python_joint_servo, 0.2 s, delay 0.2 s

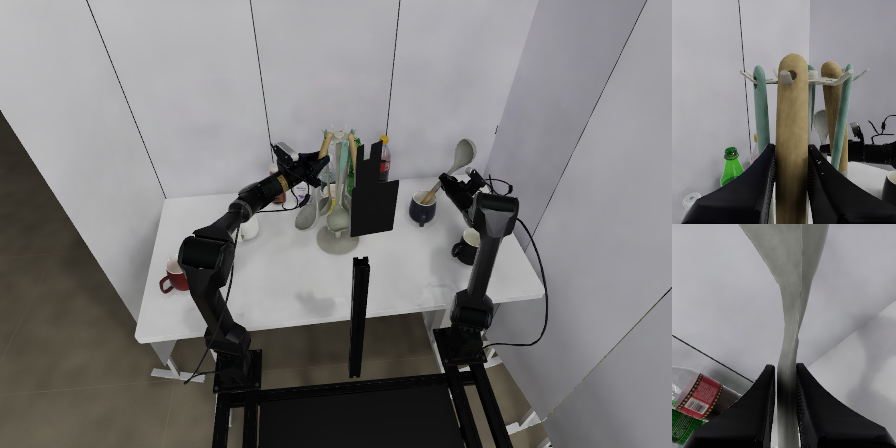R joints -20 111 -54 -35 -50 66, 508 -389 140, 98 11 -14, -3 -69 -73, 13. L joints -19 87 -66 61 -44 -55, 381 34 356, 53 -84 10, -84 -53 -4, 21. Camera -544 105 1044, 69 -8 -71, -12 -99 0
right.servo_j([-0.358, 1.930, -0.937, -0.609, -0.866, 1.152])
right.gripper.move(0.013)
left.servo_j([-0.323, 1.514, -1.144, 1.070, -0.772, -0.955])
left.gripper.move(0.021)

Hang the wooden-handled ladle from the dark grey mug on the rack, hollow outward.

right.servo_j([-0.377, 1.851, -1.012, -0.744, -0.737, 1.310])
right.gripper.move(0.000)
left.servo_j([-0.322, 1.516, -1.140, 1.070, -0.780, -0.953])
left.gripper.move(0.034)
